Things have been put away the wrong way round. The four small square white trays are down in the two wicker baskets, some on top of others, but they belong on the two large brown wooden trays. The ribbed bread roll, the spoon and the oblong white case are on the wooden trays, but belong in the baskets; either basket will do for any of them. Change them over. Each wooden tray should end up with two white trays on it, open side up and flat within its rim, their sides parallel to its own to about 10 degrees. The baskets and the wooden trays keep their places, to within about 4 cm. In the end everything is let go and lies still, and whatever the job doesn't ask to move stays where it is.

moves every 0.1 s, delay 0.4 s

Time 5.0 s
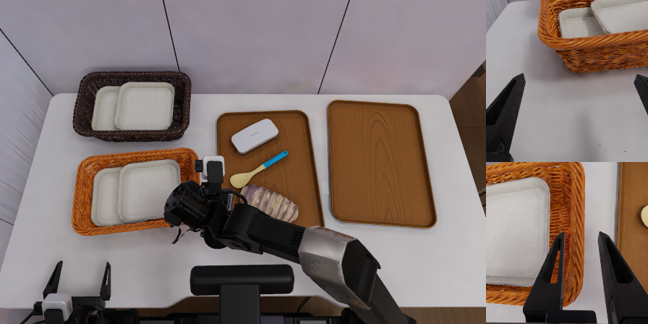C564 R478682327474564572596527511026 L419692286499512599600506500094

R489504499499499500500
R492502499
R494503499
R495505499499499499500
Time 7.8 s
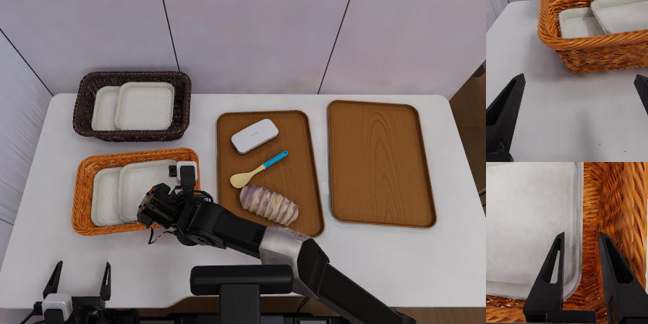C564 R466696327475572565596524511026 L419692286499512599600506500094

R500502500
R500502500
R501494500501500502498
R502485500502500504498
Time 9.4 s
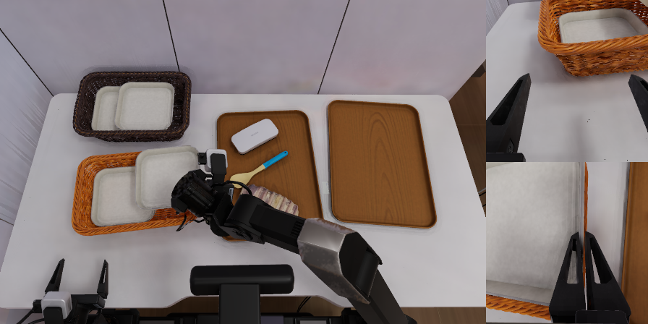C564 R480685331468568566594533511003 L419690287500513599600506500084

R538492513501503503498 L510495536486506500487
R537493512501502503498 L503497538487502500500
R538494512501502502498 L513501535487505500500
R538495512501503502498 L521503532488507501500
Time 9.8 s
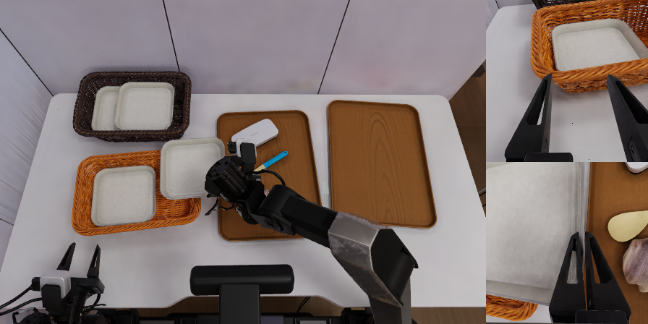C564 R494684336469568566594534509003 L422684295506519598600505492040

R538495512501503502498 L532504527490510500500
R537496512502502502498 L534505524491510500500
R538497512502502502498 L536505520491510501500
R538497511501503501498 L535505519492509501500
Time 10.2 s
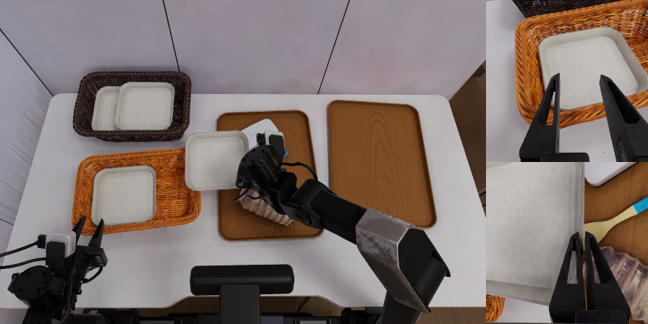C564 R508684340470569566593535507003 L425681308511531594599504487033

R538497512501503501498 L537505518493509501500
R536497512501502502498 L536506517493508501500
R538498512501503502498 L537507516493509502500
R538499512502503501498 L536507516493509502500
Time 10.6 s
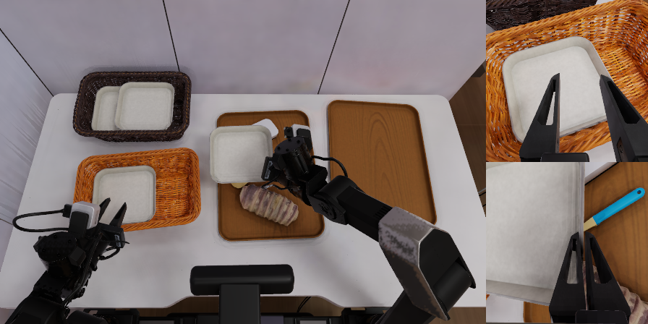C564 R522685345471569566593535505003 L437680317522539589597502475033

R537499512502503501498 L536508516494508502500
R537500511 L536508516494508502500
R537500511 L537509515493508502500
R538500512501503501498 L537509516494508502500
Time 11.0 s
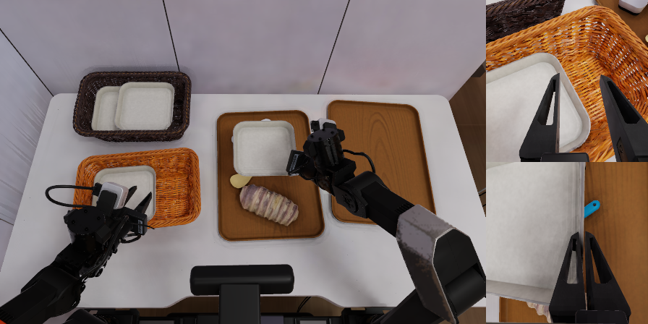C564 R536687349472569566593536503003 L450680323532545583593500464033

R538499512501503501498 L537510515494509502500
R537501512 L536512515494509502500
R537502512501503500498 L536512515494508502500
R537503513501503500498 L536512515494508503500
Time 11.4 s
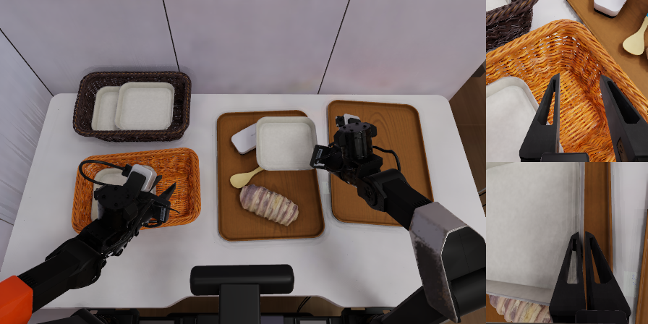C564 R550689353472569567593536501003 L463680329540550577589499455033

R537503513 L536513515494508503500
R538502513501503501498 L536514515494508503500
R538502513500503501498 L536515514494508503500
R537503513 L536516514495508503500
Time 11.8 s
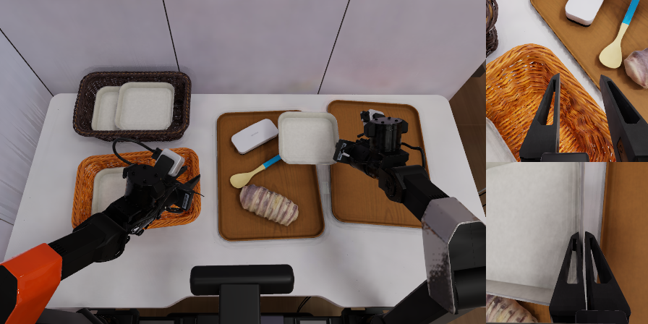C564 R564690357473569567593537499003 L476682335547555569584496445033

R537503513501502500498 L535516514495508504500
R538504513 L535517514495508504500
R538504513501503500498 L536518515495508503500
R538504513500503500498 L535520514494508503500
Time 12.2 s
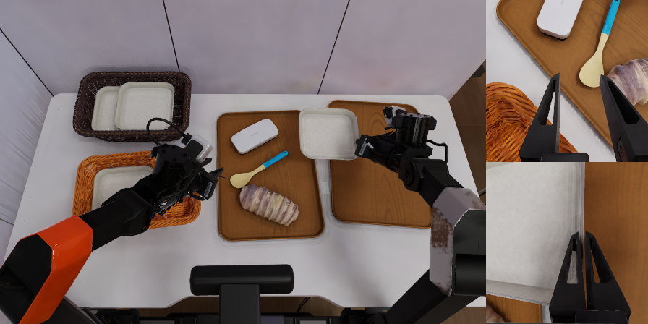C564 R578692362474570567593537497003 L490684341553560560577495437033

R537505512 L535521514494508504500
R538505513501502500498 L535521514495508504500
R536506512 L533522514496508504500
R532506510500502500498 L528523512496507504500
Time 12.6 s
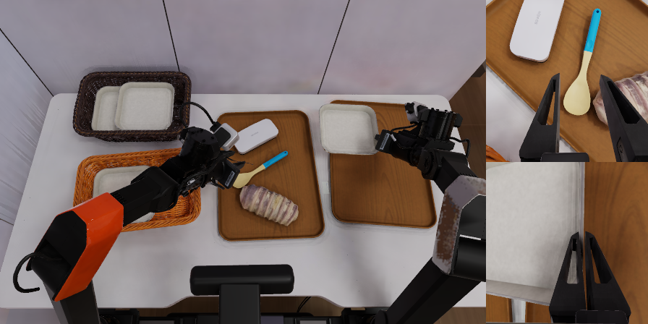C564 R591695366475570567593537495003 L503687347557564551570493429033

R525504508 L522521509496505503500
R520503507 L518519506497504502500
R516503506 L515517505497503502500
R515502506502501500498 L512515504498503502500
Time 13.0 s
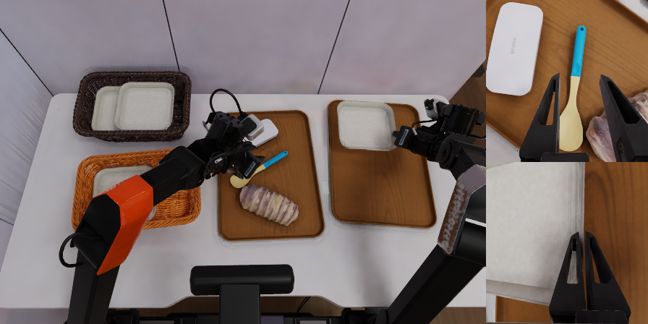C564 R604697370476570567593537494003 L515690352560568541562493422033

R513502505 L510513503498503502500
R511501504 L508511502498502501500
R508499503 L507509502
R507499503 L505510501
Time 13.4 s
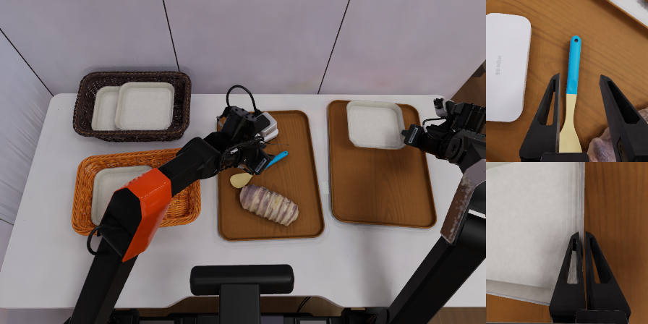C564 R611700372477571567592537493003 L521695355560571536559491420033

R507500503501501499498 L504510500499501501500
R508502503 L504510500
R506501503 L504507500
R505499502 L502505499
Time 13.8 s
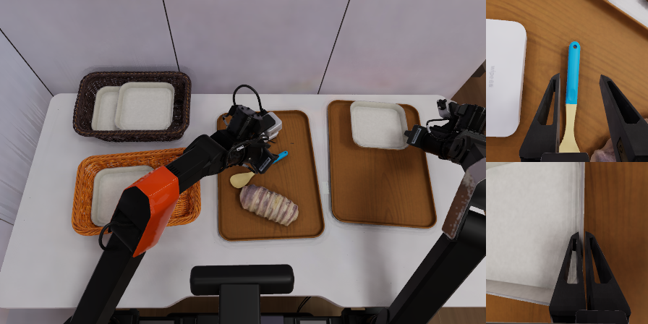C564 R614702373477571567592538492003 L523697356561572534557491419033

R504497502 L501502499
R504496501
R504496501
R504496501
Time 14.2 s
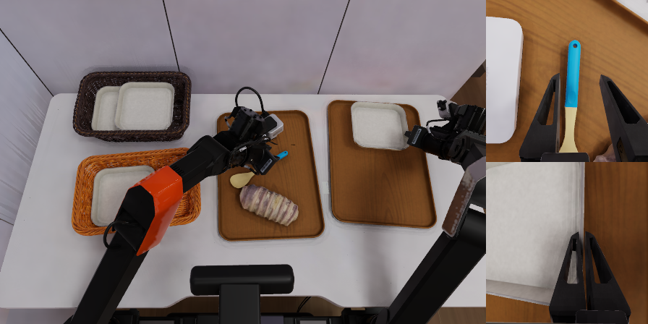C564 R615704374477571567592538492003 L524700356560573534557491418033

R503497501
R501497501
R501498501
hold
hold
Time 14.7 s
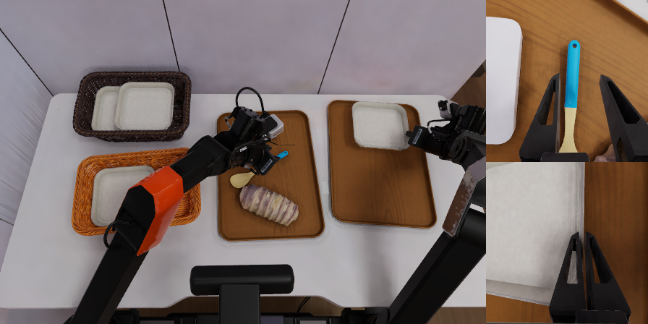C564 R615704374478571567592537491003 L524700356560573533557491418033

hold
hold
R499505502 L501505502500503501500
R499511503501499499498 L502509503501506502500
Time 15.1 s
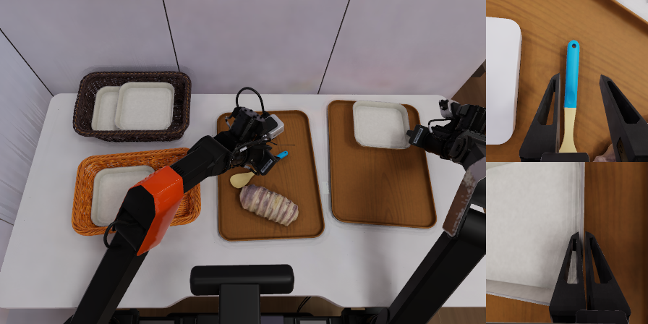C564 R616703374478570568593537492003 L524700356560573533557491418033

R498517502 L501518504501505502500
R497524499 L499526504500504501500
R497520499 L498525503
R498515499 L497523502
R498508499499500500519 L498515500
R498504499499500500519 L498510500
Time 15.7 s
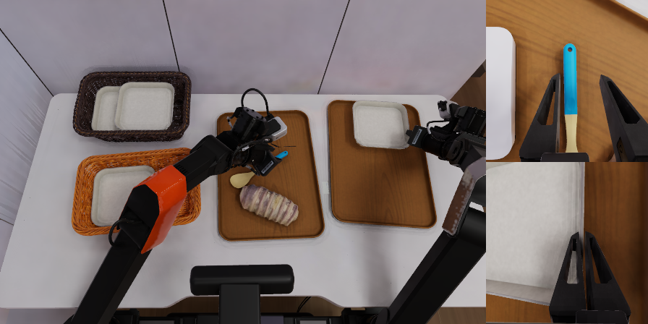C564 R616706375479569569593536493003 L526703356562572530550493414033

R498502499499500500512 L498504501500500501467
R498502499 L499501501500499500467
R500493499 L499501501500499500482
R501485498 L499500501500500500488
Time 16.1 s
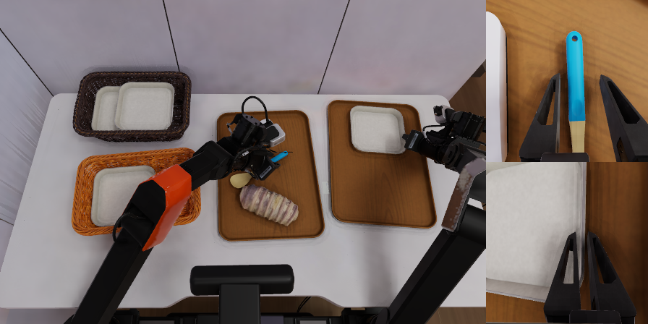C564 R616710375479569569593536493013 L526711357562573529549493413033

R495476496501499500500 L498500501500500500488
R488472494 L499500501500499500488
R479475491501499501500 L499493501
R471479490501498502500 L499487501
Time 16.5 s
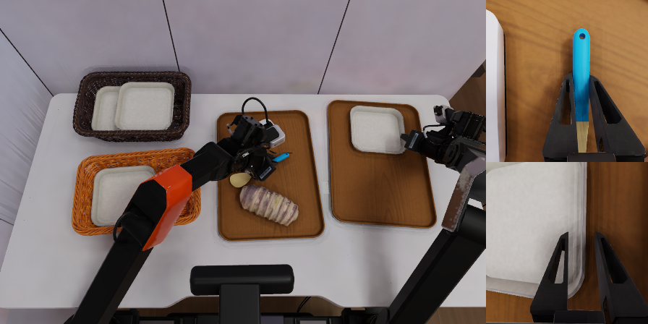C564 R616709375478570568593536492020 L526711357562573529549493413013

R466484488 L500473501502500499490
R466487488500498501500 L501463502503500497490
R477491492 L500470502503500497490
R480493493 L498466502505499496490
